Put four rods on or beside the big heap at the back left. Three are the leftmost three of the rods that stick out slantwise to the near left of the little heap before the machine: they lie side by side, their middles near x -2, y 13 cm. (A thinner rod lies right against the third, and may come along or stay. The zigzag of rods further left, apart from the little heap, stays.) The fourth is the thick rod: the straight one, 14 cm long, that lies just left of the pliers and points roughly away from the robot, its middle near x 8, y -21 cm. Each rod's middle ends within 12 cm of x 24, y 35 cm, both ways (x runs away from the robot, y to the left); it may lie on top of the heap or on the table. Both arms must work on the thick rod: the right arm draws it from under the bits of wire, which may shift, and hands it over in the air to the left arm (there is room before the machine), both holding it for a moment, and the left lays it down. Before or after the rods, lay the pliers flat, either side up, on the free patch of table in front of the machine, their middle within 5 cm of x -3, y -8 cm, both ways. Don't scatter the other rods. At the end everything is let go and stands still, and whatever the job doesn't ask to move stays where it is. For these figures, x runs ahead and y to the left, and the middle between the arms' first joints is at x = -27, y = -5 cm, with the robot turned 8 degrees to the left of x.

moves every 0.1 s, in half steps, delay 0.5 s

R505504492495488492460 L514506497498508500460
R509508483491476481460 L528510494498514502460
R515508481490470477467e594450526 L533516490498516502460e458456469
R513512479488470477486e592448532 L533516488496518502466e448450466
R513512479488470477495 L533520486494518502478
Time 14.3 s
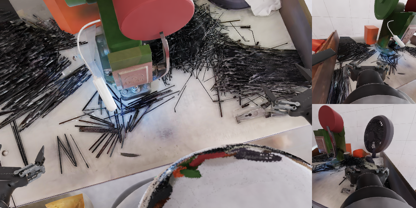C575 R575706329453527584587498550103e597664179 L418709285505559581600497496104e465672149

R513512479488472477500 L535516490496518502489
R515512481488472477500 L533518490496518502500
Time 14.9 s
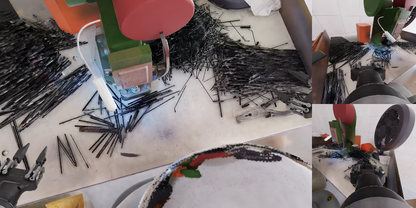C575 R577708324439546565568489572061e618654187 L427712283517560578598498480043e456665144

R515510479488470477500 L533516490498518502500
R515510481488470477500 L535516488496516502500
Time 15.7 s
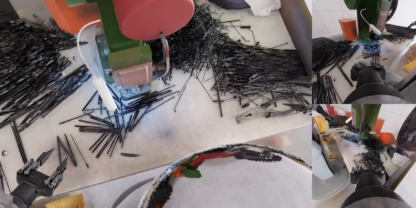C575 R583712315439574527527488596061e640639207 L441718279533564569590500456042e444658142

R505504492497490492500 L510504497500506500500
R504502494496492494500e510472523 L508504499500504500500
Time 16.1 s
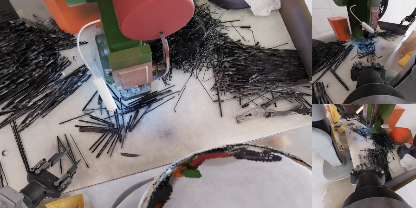C575 R585714311447584509505493600061e646634218 L447721278540566563584500446042e439656143

R507504492497490492500 L510506497500506502500
R505502492495490492500 L512504497500506500500
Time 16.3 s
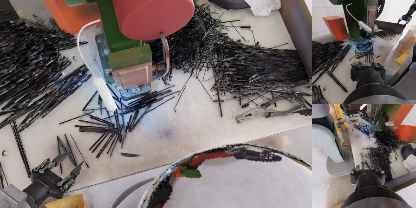C575 R586714310450587505500495600061e647632222 L449722277542567561582500443042e437656144

R505502492496490494500 L510504497498506500500
R502502496498494496500e505480514 L506504498
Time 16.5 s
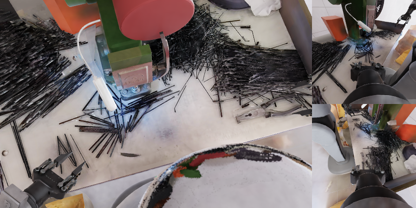C575 R586714310451587503498496600061e648630223 L450722277543567561582500442042e437656144

Re503484508
hold
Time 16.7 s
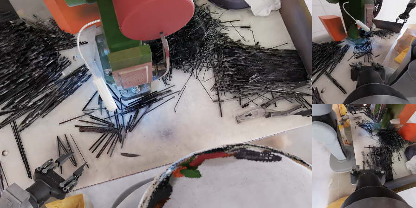C575 R587715309454589499493497600061e649627226 L451723276544567559580500440042e435656144

hold
hold
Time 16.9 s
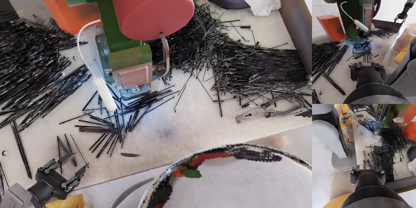C575 R587715308457590496490499599061e650626228 L452723276546567558579500438042e434656144

R484524501500490500500 L511516515
R468548504500480500500 L522532530
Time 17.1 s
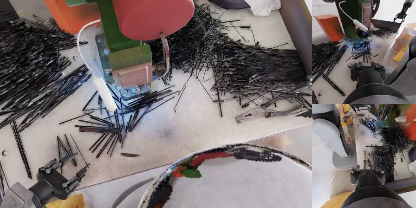C575 R588715308458591495488500599061e650625230 L453723276546568558578500438042e434656145

R474540502498486500500 L518524523
R478538503498488500500 L517522519
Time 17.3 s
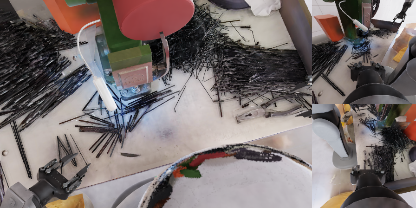C575 R588715308458591495488500599061e650625230 L453723276546568558578500438042e434656145

R474542504500484500500 L518528523
R476540502500484500500 L518526523
R490524499498492500500 L509514513500498500500
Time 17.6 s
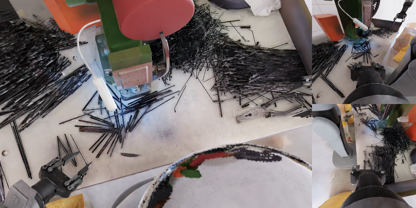C575 R586717308458591494486499599061e650624232 L454724277546568557578500438042e433657146

R494522498 L505514508
R492524499500498500500 L507516509
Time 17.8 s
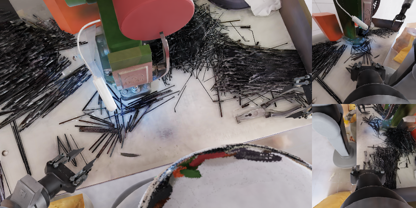C575 R583721309459591491479500598061e651623239 L456727280546568557578500438042e432660148

R492524497 L505518508
R494520498 L506514506
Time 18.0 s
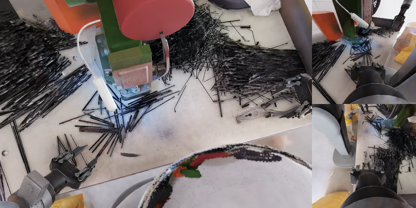C575 R580725309459591489474499597061e652621245 L458730282546568557578500438042e431663150

R496516498500498500500 L504510504
R496514498 L504508504
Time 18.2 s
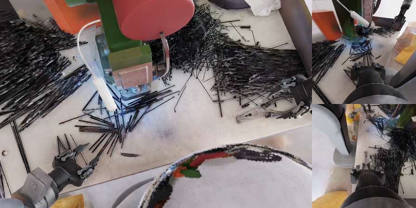C575 R578728310459591488470500596061e651620250 L459732284546568558578500438042e431665151

R498514500 L504508506
R498514498498498500500 L504508506
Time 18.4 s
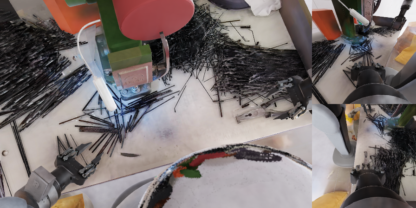C575 R577730309459591487470500595061e651620252 L460733284545568558578500438042e431665152

R496512498 L504508504
R498510500 L502508502
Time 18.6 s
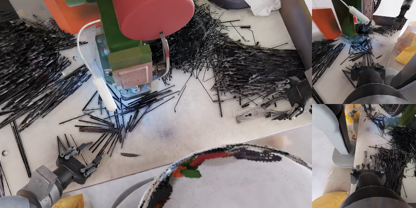C575 R577732309460591487470500595061e651619254 L460735285545568558579500438042e431666153

R500506498 L500508498
L498508496
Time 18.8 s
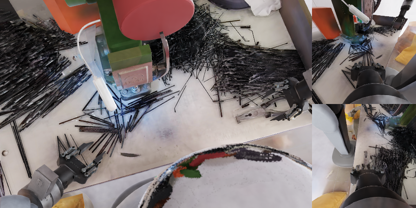C575 R576734309459591487469499595061e651619256 L461736285545568558579500438042e431667153

L498508496
L498508496
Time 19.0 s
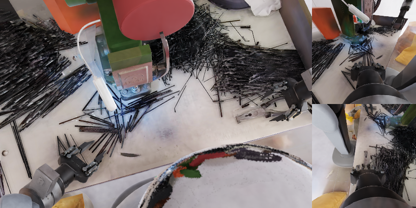C575 R576735309460590487468500595061e651619257 L461736286546568558578500438042e431668154

L498508496
L498508496
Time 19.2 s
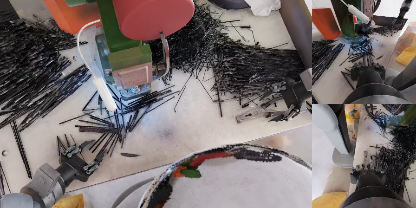C575 R575736309460590486468500595061e651618258 L461736287546567558578500438042e431668154

L498508496
L498508496
L498508496
L498508496
L498508496
L498508496
L498508496
R500500502500498500494 L498504496498500500494
R500500500500498500494 L498500496498500500494
R500500500500500500487 L498500496500498500487
R500500500500500500487 L498500498500498500487
R500500500500500500487 L500502498500500500487
R500500500500500500487 L500502498498500500487
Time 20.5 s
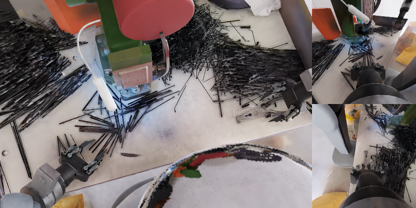C575 R575736309460590486468500595061e651618259 L461736287546567558578500438042e431668154

R500500500500500500487 L500500498498500500487
R500500500500500500487 L502500498500500500488
